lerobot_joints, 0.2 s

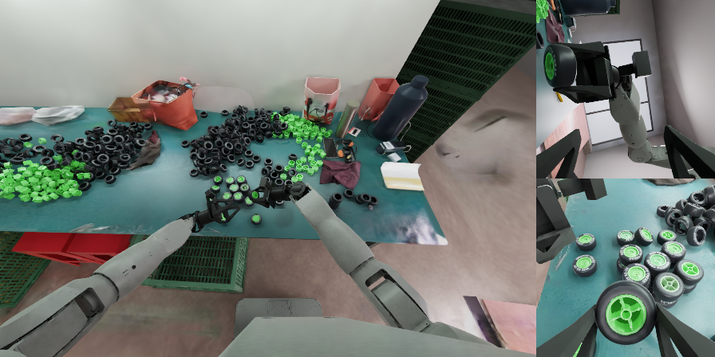R joints -16 -10 33 71 5 -6 51, 563 116 118, 17 88 -45, 98 -18 1, 50. L joints 16 47 -54 -69 101 35 68, 490 196 171, 29 -93 23, -14 20 97, 75. Torso joints -193. Base. Head 0 56. Camera 161 60 867, 55 0 -83, 0 -100 0
{"right_j1.pos": -16.0, "right_j2.pos": -9.8, "right_j3.pos": 33.3, "right_j4.pos": 70.7, "right_j5.pos": 4.8, "right_j6.pos": -6.0, "right_j7.pos": 50.9, "right_grip.pos": 56, "left_j1.pos": 15.6, "left_j2.pos": 47.1, "left_j3.pos": -53.9, "left_j4.pos": -69.4, "left_j5.pos": 100.9, "left_j6.pos": 35.1, "left_j7.pos": 67.8, "left_grip.pos": 84, "t1.pos": -193.2, "forward.pos": 0.0, "left.pos": 0.0, "turn_left.pos": 0.0, "pan.pos": 0.0, "tilt.pos": 56.1}

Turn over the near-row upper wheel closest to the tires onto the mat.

{"right_j1.pos": -12.9, "right_j2.pos": -10.2, "right_j3.pos": 29.2, "right_j4.pos": 70.5, "right_j5.pos": -2.2, "right_j6.pos": 6.1, "right_j7.pos": 54.0, "right_grip.pos": 10, "left_j1.pos": 16.0, "left_j2.pos": 44.8, "left_j3.pos": -54.3, "left_j4.pos": -68.5, "left_j5.pos": 100.7, "left_j6.pos": 34.5, "left_j7.pos": 66.5, "left_grip.pos": 85, "t1.pos": -193.2, "forward.pos": 0.0, "left.pos": 0.0, "turn_left.pos": 0.0, "pan.pos": 0.0, "tilt.pos": 56.1}
